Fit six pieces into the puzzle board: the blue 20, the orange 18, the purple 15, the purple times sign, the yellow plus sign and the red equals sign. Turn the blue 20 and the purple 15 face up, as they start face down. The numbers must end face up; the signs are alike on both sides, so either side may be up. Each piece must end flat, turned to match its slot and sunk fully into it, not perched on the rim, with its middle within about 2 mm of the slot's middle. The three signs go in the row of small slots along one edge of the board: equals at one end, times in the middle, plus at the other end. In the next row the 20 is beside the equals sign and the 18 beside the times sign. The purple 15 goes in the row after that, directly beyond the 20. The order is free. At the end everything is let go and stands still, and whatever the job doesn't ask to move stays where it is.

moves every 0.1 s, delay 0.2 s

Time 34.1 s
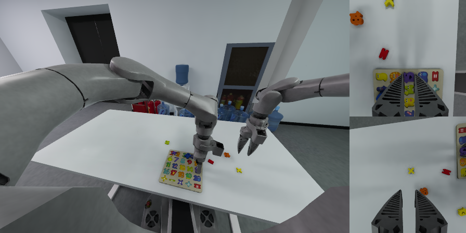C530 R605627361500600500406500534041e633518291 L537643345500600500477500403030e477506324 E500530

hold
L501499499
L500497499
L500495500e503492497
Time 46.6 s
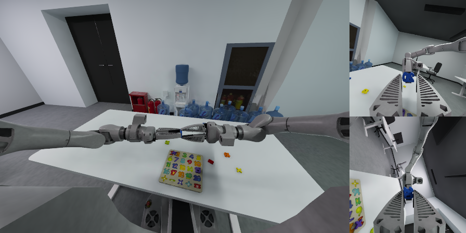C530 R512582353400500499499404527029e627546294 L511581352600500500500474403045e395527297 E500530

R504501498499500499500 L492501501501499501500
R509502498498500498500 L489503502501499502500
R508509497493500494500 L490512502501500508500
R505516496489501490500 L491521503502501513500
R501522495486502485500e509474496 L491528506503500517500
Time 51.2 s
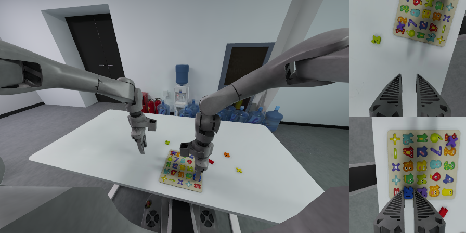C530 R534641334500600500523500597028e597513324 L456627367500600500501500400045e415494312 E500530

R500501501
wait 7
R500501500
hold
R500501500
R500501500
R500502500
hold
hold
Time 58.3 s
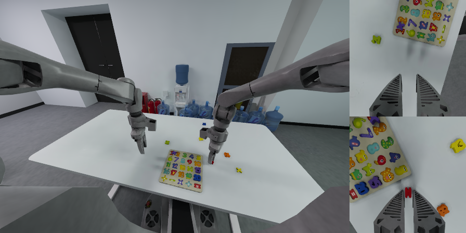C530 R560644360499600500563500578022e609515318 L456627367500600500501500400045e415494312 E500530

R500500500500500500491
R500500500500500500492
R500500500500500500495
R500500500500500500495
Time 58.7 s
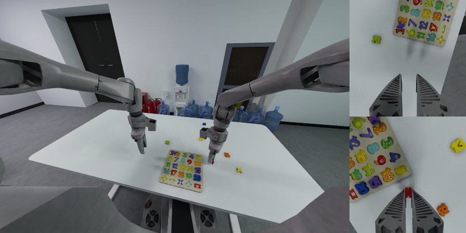C530 R560644360499600500563500578017e609515318 L456627367500600500501500400045e415494312 E500530

R499494499500500500506
R498489498
R494481491500497499500
R490477484500495499500
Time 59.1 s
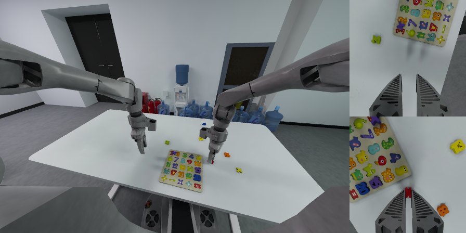C530 R559642360499600500563500578017e609514317 L456627367500600500501500400045e415494312 E500530

R481478472500490500500
R474481463500486500500
R470488457500485500500
R469493456500484499500
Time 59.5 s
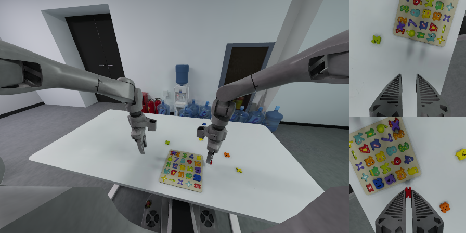C530 R551634349499600500552500585017e608509317 L456627367500600500501500400045e415494312 E500530

R470500460500485500500
R473504464500486500500
R478508469500489500500
R482511472500491500500
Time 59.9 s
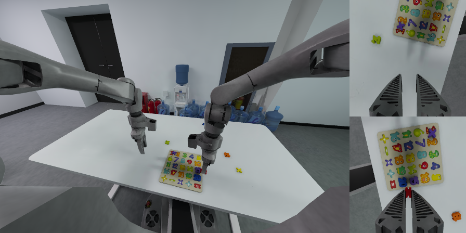C530 R539634334499600501533500594017e604507320 L456627367500600500501500400045e415494312 E500530

R487512479499494500500
R490513484499495499500
R495511491
R497509495e498510502
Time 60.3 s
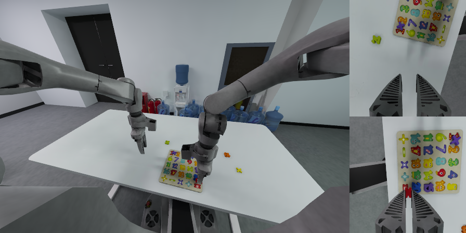C530 R533638326500600500524500597017e599509322 L456627367500600500501500400045e415494312 E500530

R500505498e502508500
R503502498
R503500500
R502500500
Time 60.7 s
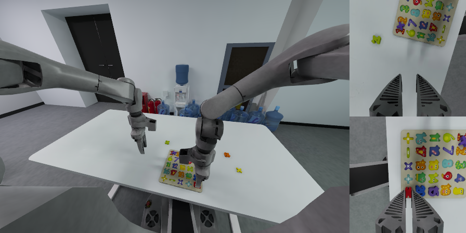C530 R532640324500600500523500597017e597511323 L456627367500600500501500400045e415494312 E500530

R502500500
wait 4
R501501499
R501502500
R501503500
R501504501
R500503501
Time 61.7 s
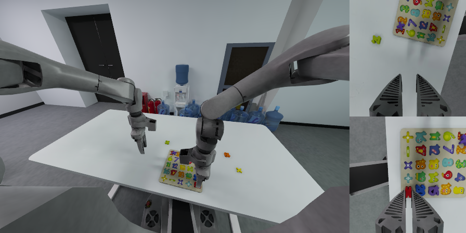C530 R533641324500600500523500597017e597512323 L456627367500600500501500400045e415494312 E500530

R500503500
R500502500
R501502500
hold
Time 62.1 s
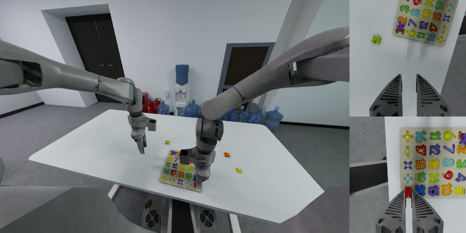C530 R533642324500600500523500597017e597512324 L456627367500600500501500400045e415494312 E500530

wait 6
R499501499
hold
hold
hold
hold
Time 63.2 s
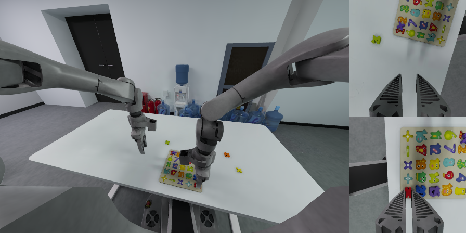C530 R533642324500600500523500597017e597513324 L456627367500600500501500400045e415494312 E500530

hold
hold
hold
hold
R500501500
hold
R500501500
R500501500
R500502500
hold
hold
hold
R500501501
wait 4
R500500500500500500514 L499495499
R500500500500500500507 L499491499
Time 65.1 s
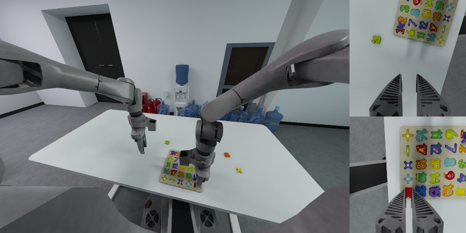C530 R533643324500600500523500597017e597513324 L456627367500600500501500400045e415494312 E500530

L491489494
L483489489
R500498499 L480496488
R500496499 L480504488
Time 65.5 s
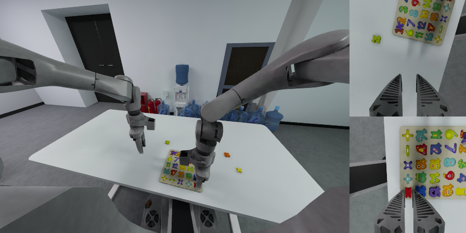C530 R533643324500600500523500597025e597513324 L453623365500600500501500400045e412492309 E500530

R502491501 L484507490
R505488503 L489507493
R514486510500500500526 L493505496
R522484518500500501526 L496503498
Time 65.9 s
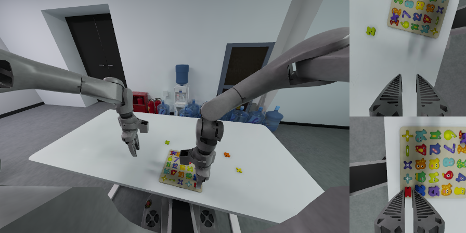C530 R534641324500600500523500597025e599512322 L446626360500600500501500400045e407493305 E500530

R535485526500500500514
R544487531
R551489536
R554490539500501500500
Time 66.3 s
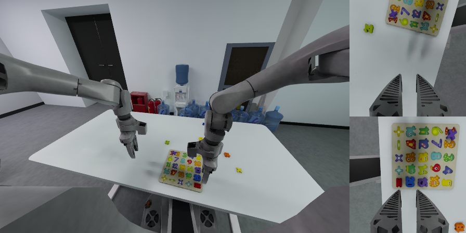C530 R546636334500600500521500598049e608509317 L445626360500600500501500400045e406493304 E500530

R554491539
R551492540501500501500
R547493539
R543494537
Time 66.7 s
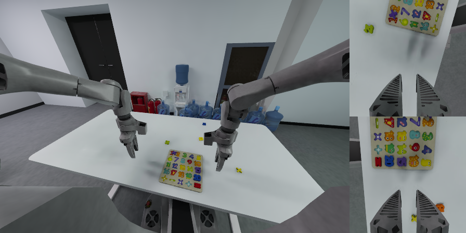C530 R569635350501600500520500598049e619507309 L445626360500600500501500400045e406493304 E500530

R538496534e510505490
R535498530500500501500e508508493
R529502522
R526503519
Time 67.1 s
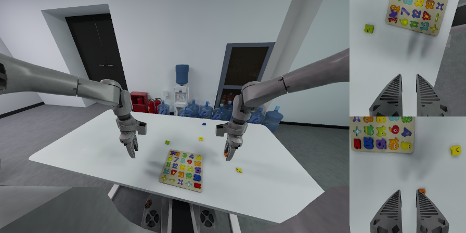C530 R585633364501600500519499598049e623507304 L445626360500600500501500400045e406493304 E500530

R521504515
R517505512
R510505506
R505505503
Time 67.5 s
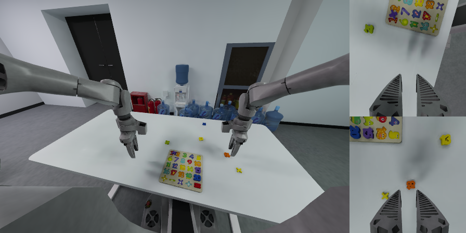C530 R594635371500600500520500598049e623509304 L445626360500600500501500400045e406493304 E500530

R502503500
hold
hold
hold
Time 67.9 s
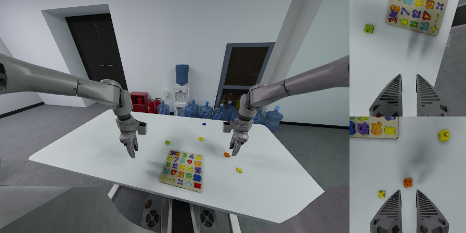C530 R596636372500600500520500598049e623511305 L445626360500600500501500400045e406493304 E500530

R494504500
R490508502
R487510503
R488512502500500500500
R491512502
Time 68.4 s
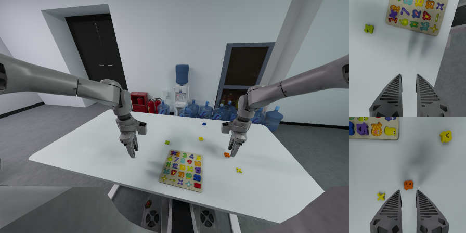C530 R593639372500600500519500598049e622512306 L445626360500600500501500400045e406493304 E500530

R494510502
R495506501
R496504501
R497502502
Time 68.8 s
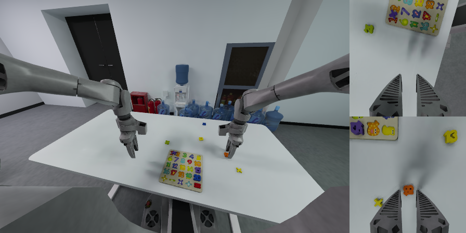C530 R591643372500600499519500598049e620514308 L445626360500600500501500400045e406493304 E500530

R497500502
R497499502
R497499502
R497499502
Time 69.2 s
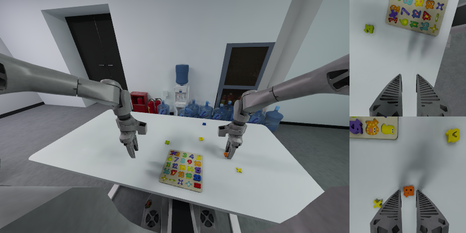C530 R591644372501600499519501598049e620515309 L445626360500600500501500400045e406493304 E500530

R497498502
R498499501
hold
hold
hold
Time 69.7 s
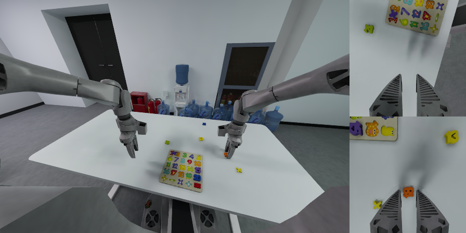C530 R590644373500600500519500598049e620515309 L445626360500600500501500400045e406493304 E500530

hold
R500499500
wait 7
R500499499500500500495
R500499499500500500495
R501500500500500500491
R501500500500500500491
R501500500500500500491
